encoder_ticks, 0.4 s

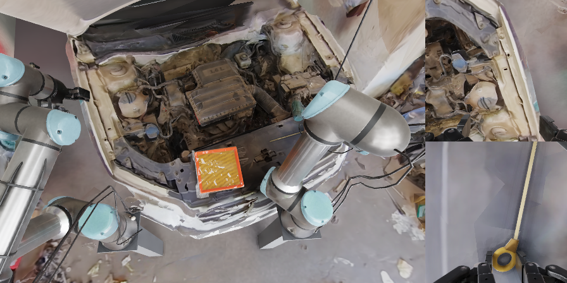R joints 47 -79 133 -150 -80 22, 444 -556 21, 20 5 -98, 88 44 20, 33. L joints 73 -125 112 -104 -81 -17, 380 456 416, 48 2 -88, -4 100 0, 87. Camera -192 -3 1046, 51 -3 -86, -6 -100 0
2582,1146,3557,344,1133,2293,33,2881,621,3324,867,1127,1859,87

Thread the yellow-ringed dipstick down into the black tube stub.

2570,1115,3595,340,1129,2337,0,2881,621,3324,867,1127,1859,87
